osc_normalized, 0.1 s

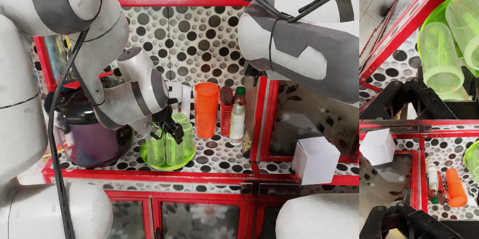R 354 -177 407, 49 0 -87, 2 100 2, 87. L 535 71 124, 25 -28 -93, 74 67 0, 53. Camera -308 -6 738, 84 6 -54, 5 -100 -2

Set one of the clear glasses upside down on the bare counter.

[0.000, 0.000, 0.000, 0.000, 0.000, 0.000, -0.99, -0.001, 0.001, 0.076, 0.000, 0.000, 0.000, 0.72]
